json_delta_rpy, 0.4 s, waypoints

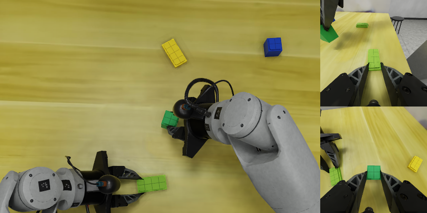R 314 -19 68, 17 54 -82, 95 -31 0, 31. L 180 46 12, 8 -76 -64, -100 -10 0, 31. Camera 115 3 1078, 22 0 -98, 0 -100 0

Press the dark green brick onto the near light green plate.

{"right": {"position": {"x": -6.4, "y": 1.0, "z": 6.8}, "rotation": {"roll": 0.0, "pitch": 0.0, "yaw": 2.0}, "grip": 0.23}, "left": {"position": {"x": -0.2, "y": 0.1, "z": -0.2}, "rotation": {"roll": 0.0, "pitch": 0.1, "yaw": 0.1}, "grip": 0.23}}
